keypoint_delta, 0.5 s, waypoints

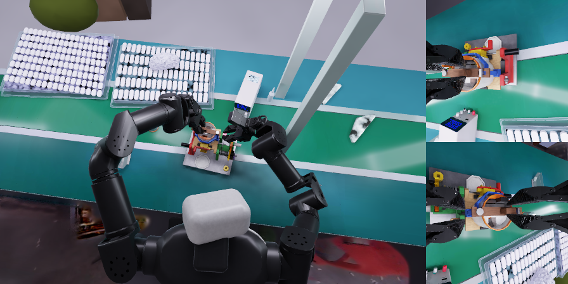R 51 1204 465, -58 79 18, 26 -3 97, 18. L -50 1165 479, 27 96 -4, 24 -3 97, 18. Camera 1389, 0 94 34, 100 0 0

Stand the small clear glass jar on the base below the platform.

R500500500499500496501500504 L491464503500501497502501505
